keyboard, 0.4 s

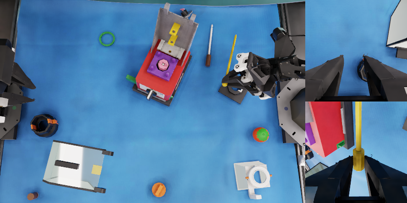R 208 682 211, -68 73 9, 67 67 -32, 11. L -257 563 146, 49 87 -1, 0 -1 -100, 22. Camera 790, 1 97 22, 100 -1 0

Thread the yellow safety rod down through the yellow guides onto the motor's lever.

R> a8 r27 s3 k6 e11 j11 x11
